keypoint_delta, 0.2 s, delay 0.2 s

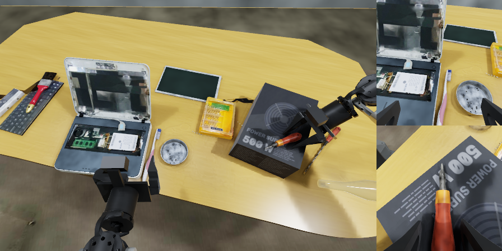R 299 509 244, -66 71 -25, -36 0 93, 43. L -125 475 164, 1 39 92, 100 -4 0, 89. Camera 627, 1 87 49, 100 -2 0

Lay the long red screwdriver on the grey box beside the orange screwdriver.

R537467520513504490502503495
